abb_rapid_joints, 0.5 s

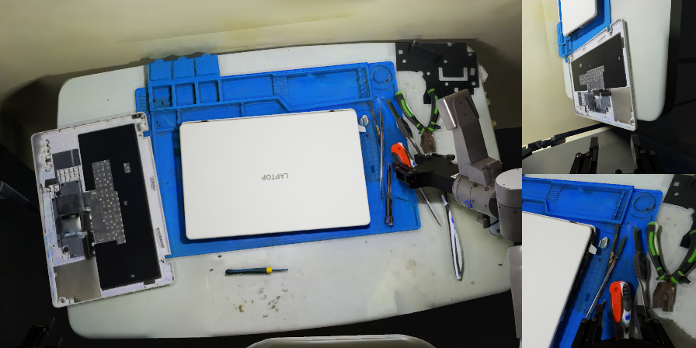R joints -14 19 8 -106 4 56 34, 387 -245 32, 49 36 -80, 28 -93 -25, 37. L joints 68 11 -34 -114 68 -42 3, 180 342 83, 78 -30 -54, -56 3 -83, 39. Camera 99 38 1147, 26 -3 -97, -12 -99 0
T_ROB_R: MoveAbsJ [-14.1,19.2,7.5,-105.8,3.9,56.0,34.2], vmax, fine, tool0;
T_ROB_R: g_MoveTo 37.3;
T_ROB_L: MoveAbsJ [67.8,10.8,-33.5,-113.9,68.2,-41.9,3.2], vmax, fine, tool0;
T_ROB_L: g_MoveTo 39.4;

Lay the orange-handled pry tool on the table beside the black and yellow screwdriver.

T_ROB_R: MoveAbsJ [-14.1,18.1,7.1,-105.0,3.5,54.9,33.2], vmax, fine, tool0;
T_ROB_R: g_MoveTo 0.0;
T_ROB_L: g_MoveTo 39.7;
